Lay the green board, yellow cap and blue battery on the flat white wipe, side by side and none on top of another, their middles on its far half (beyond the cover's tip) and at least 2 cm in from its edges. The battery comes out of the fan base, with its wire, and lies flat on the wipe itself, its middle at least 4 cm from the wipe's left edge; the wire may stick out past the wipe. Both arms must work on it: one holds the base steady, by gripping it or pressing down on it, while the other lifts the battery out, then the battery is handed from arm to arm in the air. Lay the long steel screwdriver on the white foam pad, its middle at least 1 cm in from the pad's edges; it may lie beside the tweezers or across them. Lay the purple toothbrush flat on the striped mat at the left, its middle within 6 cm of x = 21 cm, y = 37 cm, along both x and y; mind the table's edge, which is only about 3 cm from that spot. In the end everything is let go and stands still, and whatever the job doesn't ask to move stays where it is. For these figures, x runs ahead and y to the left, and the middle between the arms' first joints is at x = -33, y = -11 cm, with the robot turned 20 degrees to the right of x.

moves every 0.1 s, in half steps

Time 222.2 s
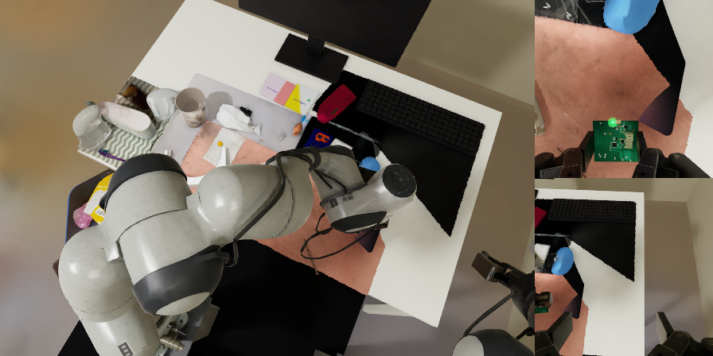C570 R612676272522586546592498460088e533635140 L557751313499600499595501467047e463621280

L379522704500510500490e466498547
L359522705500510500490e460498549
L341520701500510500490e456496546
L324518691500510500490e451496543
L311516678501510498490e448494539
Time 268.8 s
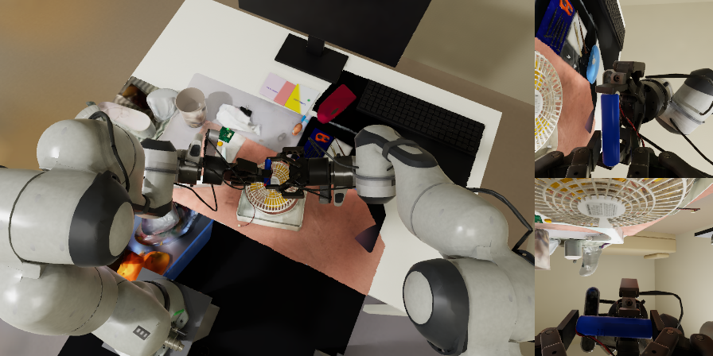C570 R497733340402517505495499400076e575633255 L502730337598521494521402504034e429610282

L501510506
L499508504
L499504502
hold
L500496500
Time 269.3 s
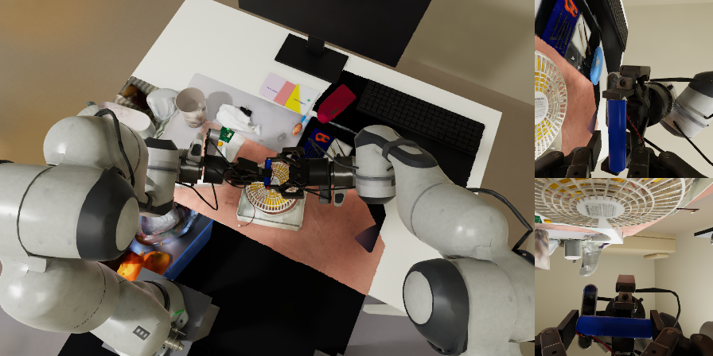C570 R497734340402517505495499400076e575633255 L502732338597522494522403505034e430611283

L500494498
L500494498
L501494498
L500494498
L501494498
L500494498
L500496498
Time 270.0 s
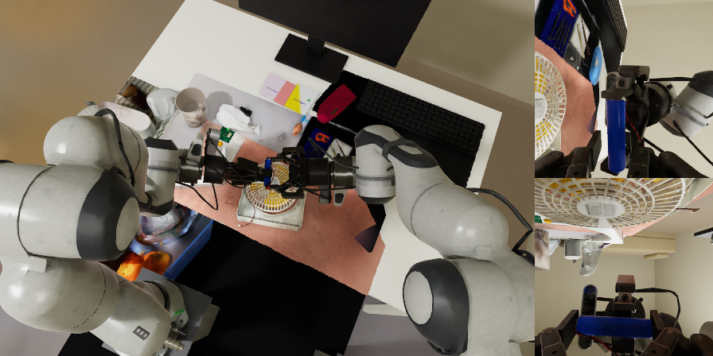C570 R497733340402517505495499400076e575633255 L502732338598521494521402504034e430611283

L500496498
hold
hold
L498498499500500498466
L498498499500500498466
L498498499500500500468
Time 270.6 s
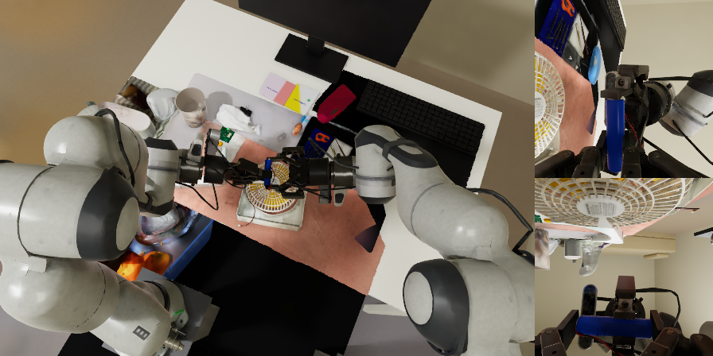C570 R497733340402517505495499400076e575632255 L502731337598521494521402504019e430611283

L498498499500500500481
L498500500500500500481
L498500500500498500481
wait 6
R500502502500500500514
R500502502502500500512
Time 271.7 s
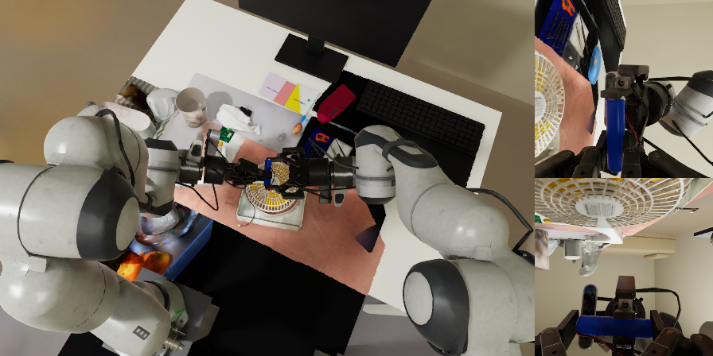C570 R497733340402518505495499400078e574632255 L502732337598520494521402504019e430611283

R500502502502500500512
R500500502500500502508
hold
L503498497
L503498497
L503498497
L503498497
L503498497
L501498498
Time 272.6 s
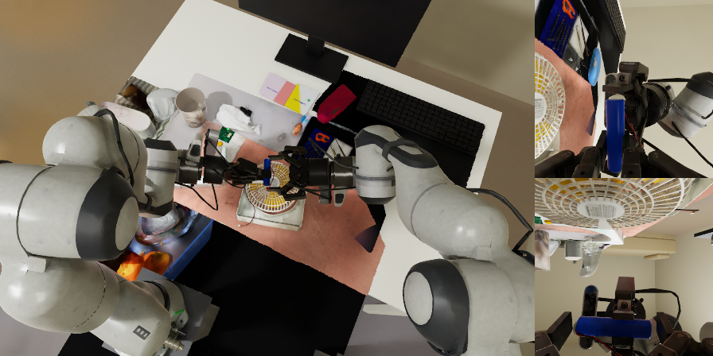C570 R498734340402518505495499400088e575632255 L502731338598520495520402504019e430611283

R525494500 L487496497
R549490498 L473494498
R576486498 L459498516502504516490
R589482495 L447500536506508532490
R593474494 L441502554507510546490
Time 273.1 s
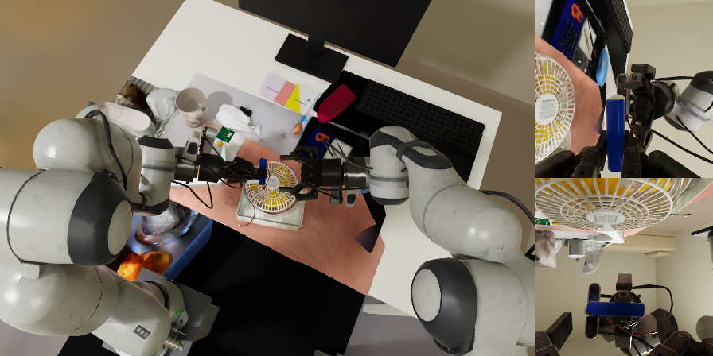C570 R507733340401516506494499400088e578632254 L498733339596528494528404501019e428610281

R589466495 L442498566508512550490
R583458494 L447502571508512551490
R579454495 L451512570507512554490
R577448494 L456526566507512554490
R575444494497498495500 L463534567507512556490
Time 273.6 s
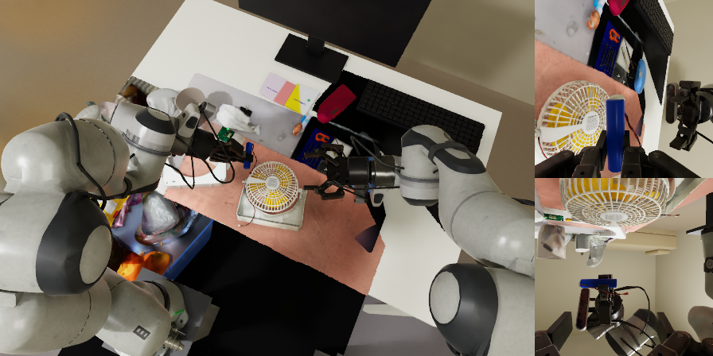C570 R522727339401515506494501400088e582630251 L488733350584554493554416493019e424608273

R553458497497498495500 L465540566507512556490
R531472499495498495500 L465544566505512556490
R510486498495498495500 L467550568505512556490
R500494498495496495500 L468558570505510556490
R499496496493496496500 L470570571505510556490
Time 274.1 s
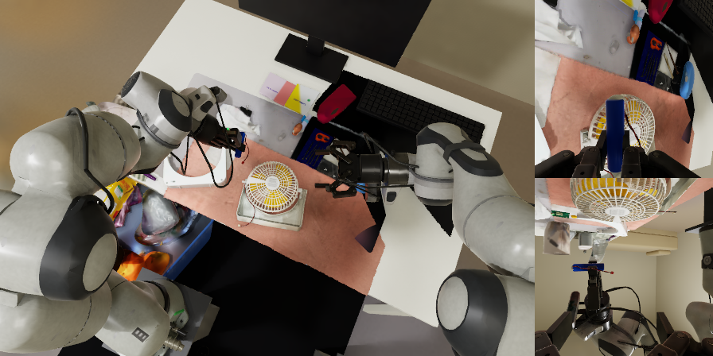C570 R528722339401516507493502400088e584628248 L481738361559581494579441482019e427608274

R500496498493496498500 L470578571506510558490
R498494500 L472584571506512558490
R499494502 L474586570506510558490
R499496502 L479584567505510554490
L482580562504508550490
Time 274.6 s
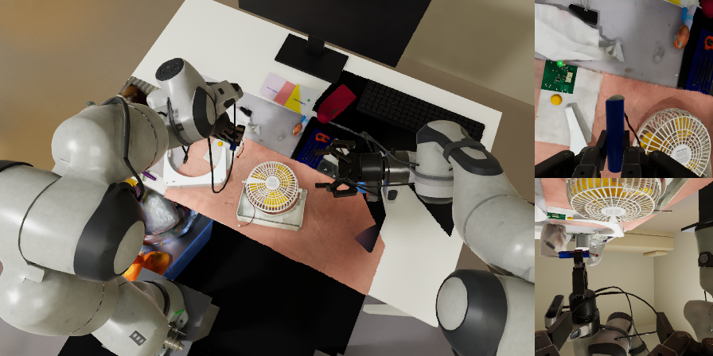C570 R528722338402517505495499400088e583628248 L476747370530595497592471474019e434611281

L485572555503508545490
L484558545502504533490
L483550539501504529490
L478546536500502527490
L477542534500502527490
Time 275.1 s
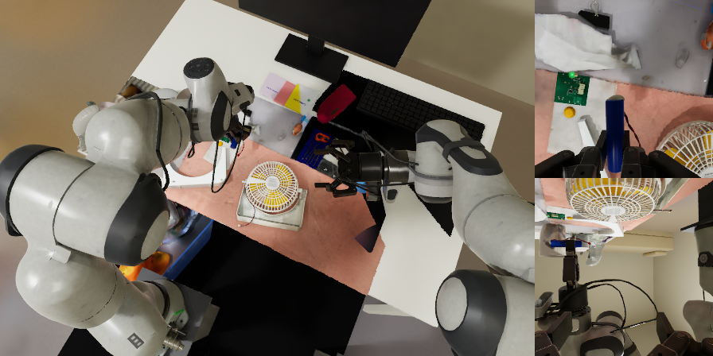C570 R528721338402517505495499400088e583628248 L476753374516599498594484471019e440614286

L479542534502502524490
L481542533502502524490
L481544533502502524490
L479544534502502524490
L481538531501502522490
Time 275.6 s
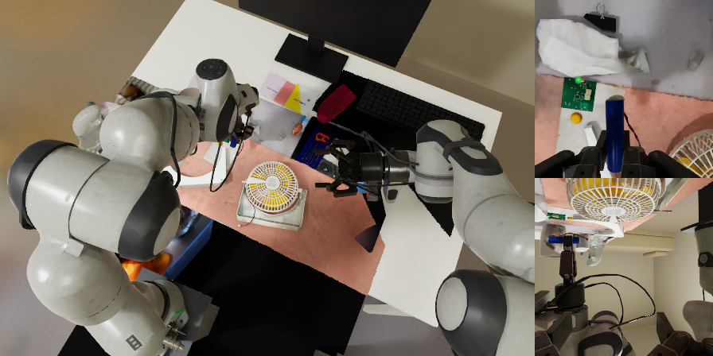C570 R528722338402517505495499400088e583628248 L475756376508600500595493469019e443615288

L482534527500500518490
L481528523499500515490
L480526521499500513490
L480524521499500513490
L482524521499500513490
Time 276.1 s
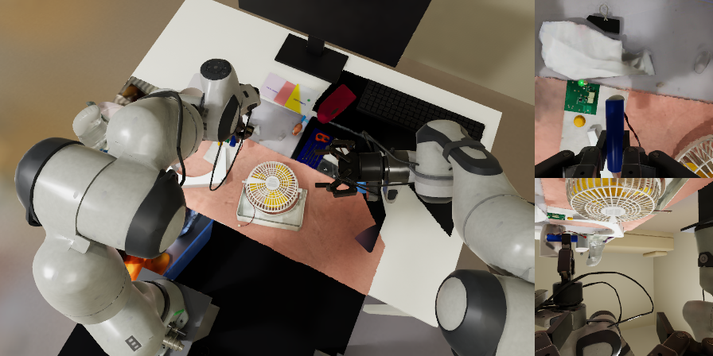C570 R528722338402517505495499400088e583628248 L475757378504600501595496469019e445617289

L486524518498500511490
L492520510498500509490
L495514503
L498504499
L499496494
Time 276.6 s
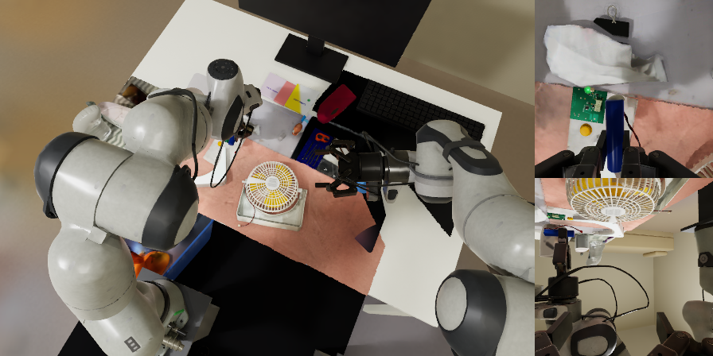C570 R528722338402517505495499400088e583628248 L473761381499600501595501469019e448619292

L499492494
L499492494
L499492494
L501494494
L501494494
L501494494
L501494494
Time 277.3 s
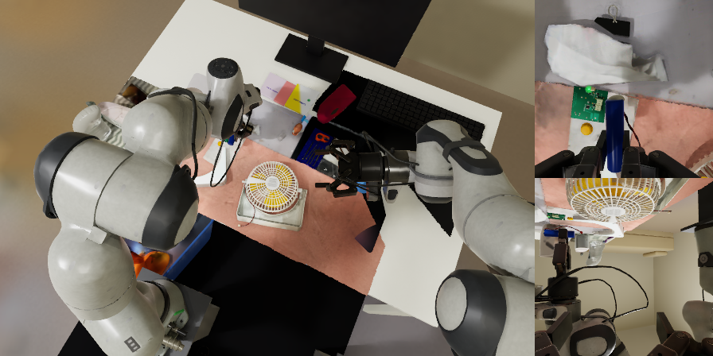C570 R528722338402517505495499400088e583628248 L473761381499600500595501469019e448619292

L501494494
L499496494
L499500494
L499502494
L499502496
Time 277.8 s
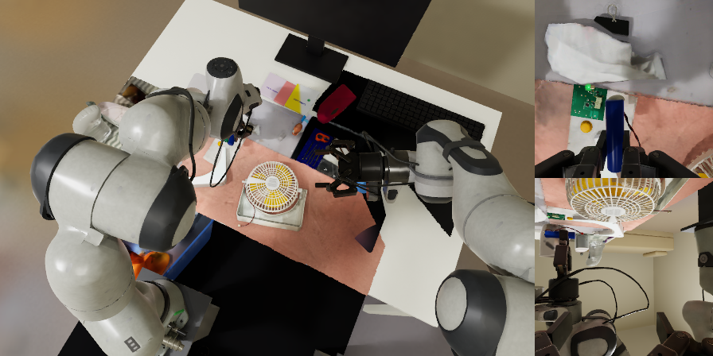C570 R528722338402517505495499400088e583628248 L473760380500600500595500469019e448619292

hold
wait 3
L500530502
L501560504
L499580506
L500586510
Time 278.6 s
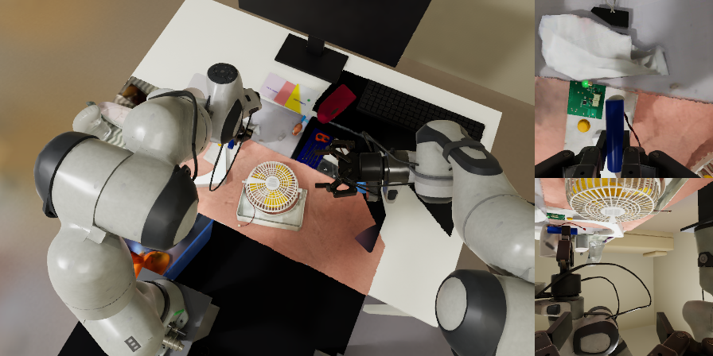C570 R528722338402517505495499400088e583628248 L473763378499600500595501468019e448619292

L501582514
L504560516
L506540517
L509524518
L509518520
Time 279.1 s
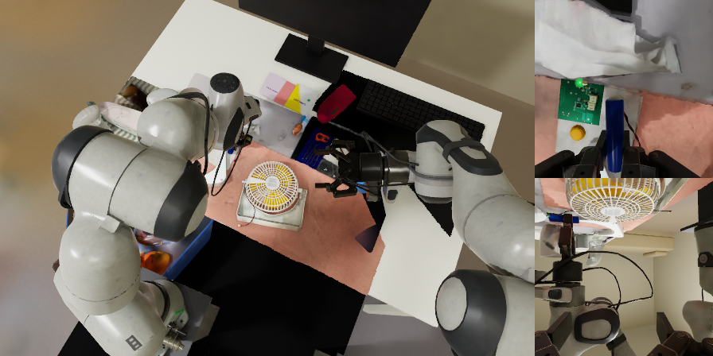C570 R528722338402517505495499400088e583628248 L472771378498600500595502469019e451623296

L509518520
L507518519
L503516514500500498514
L504512507500500500506
L503506503500500500506
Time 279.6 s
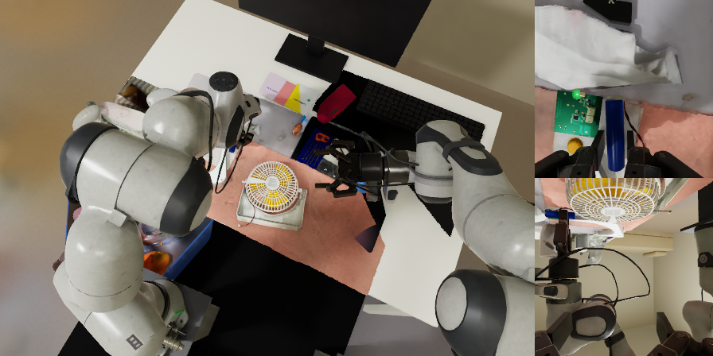C570 R528722338402517505495499400088e583628248 L473773380500600500595500469026e452625298

hold
L501496498
L499498494
L499498494
L499498494
L499498494
L499498494
L499498494
L499472494
L499448494
L498416492500500500540
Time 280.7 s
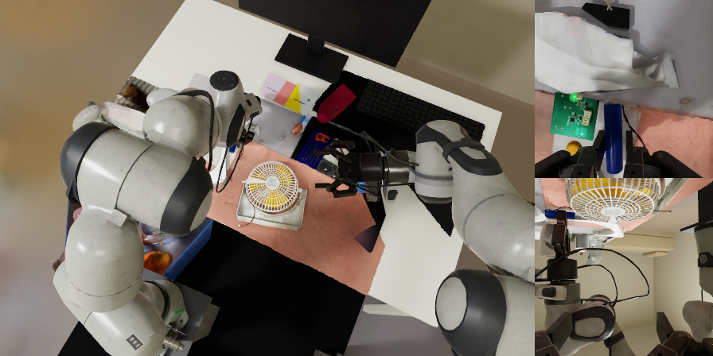C570 R528722338402517505495499400088e583628248 L473773381500600500595500469024e453625298

L493388487498500500540
L487372479499500502540
L483368471499498504540
L478372462499498504534
L477378456499498504520
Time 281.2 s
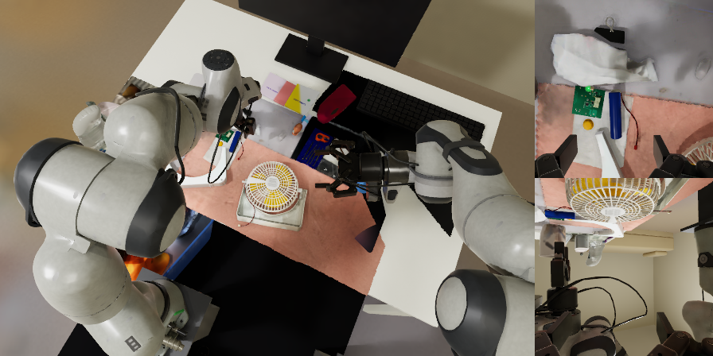C570 R528722338402517505495499400088e583628248 L474752380502600500595498467084e444616288

L478414462499498504507
L480448470499496506500
L480476478499496506500
L482492484498496509500
L485496487498498509500
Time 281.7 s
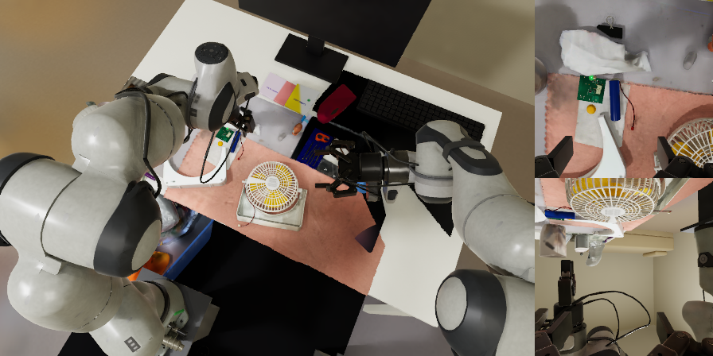C570 R528722338402517505495499400088e583628248 L473744377503600500595497467087e438612282

L485494491500498508500
L488492495499498506500
L493492496
L495492497
L498492499
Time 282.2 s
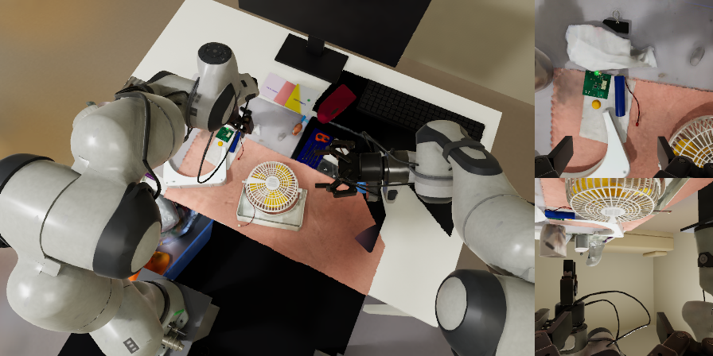C570 R528722338402517505495499400088e583628248 L471743376500600500595500468087e438612282

L500496500
hold
hold
hold
hold
L499506506500516500460
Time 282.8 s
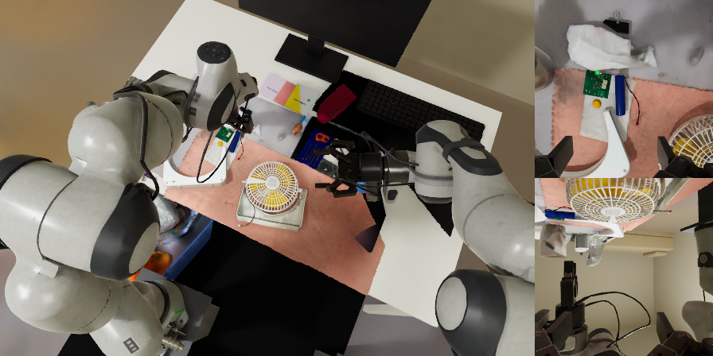C570 R528722338402517505495499400088e583628248 L471743376500600500595500468087e438612282

L497510513500530500460
L496514519500544500460
L496518526502552500460
L494524532502554500475
L494528536502556500482
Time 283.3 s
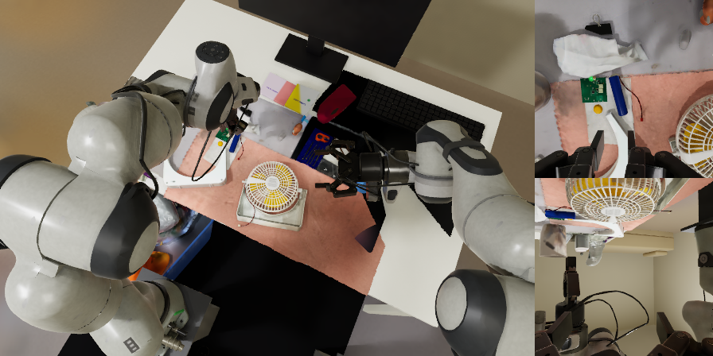C570 R528722338402517505495499400088e583628248 L470743377500600499583500445027e438612282

L496534542502556500500
L501536545502556500500
L503538547502554500500
L506538548502554500500
L507538546501554498500
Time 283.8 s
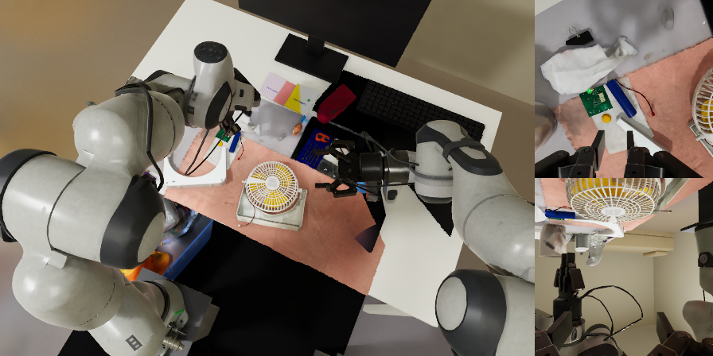C570 R528722338402517505495499400088e583628248 L469746380499600499560500420026e439613285

L507540546501556498500
L507540544501556498500
L508542543501554498500
L510542541501554496500
L509544539501554496500
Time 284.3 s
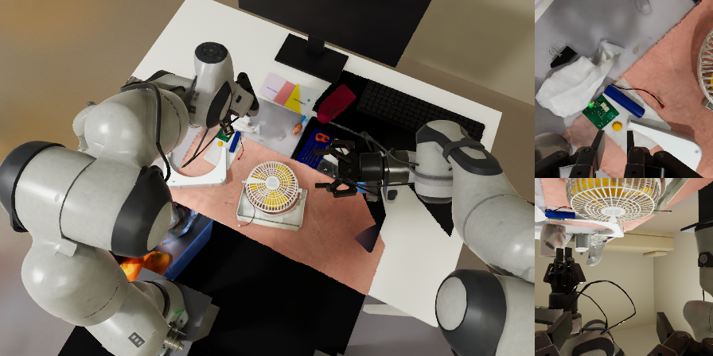C570 R528722338402517505495499400088e583628248 L468750383498600500530500405026e440615289

L509544539501554496500
L509546537501554496500
L509546535499554496500
L510546535499554496500
L510548533501554496500
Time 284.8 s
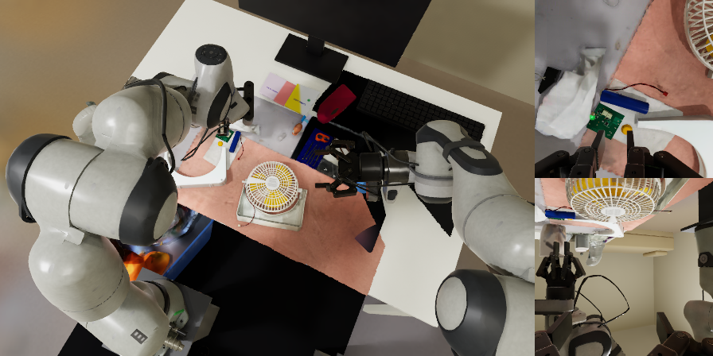C570 R528722338402517505495499400088e583628248 L468754385498600499496499400026e441617292

L510548533501554496500
L509548529501552496500
L509546527501548496500
L509540527501540496500
L509540527501538498500
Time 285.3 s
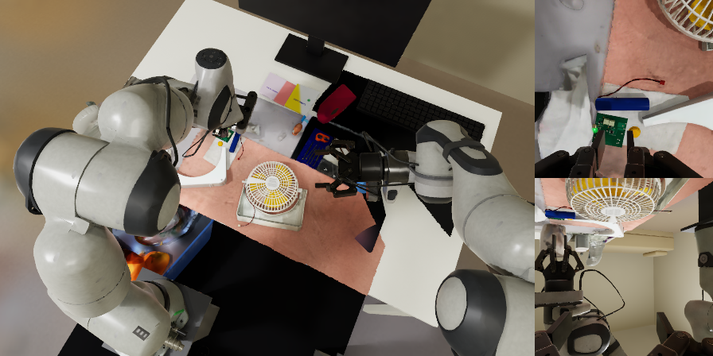C570 R528722338402517505495499400088e583628248 L468759386499600499468499405026e442619296

L508540525501538498500
L506540525501538498500
L506534525501528498500
L504530524501516498500
L504524524501510498500
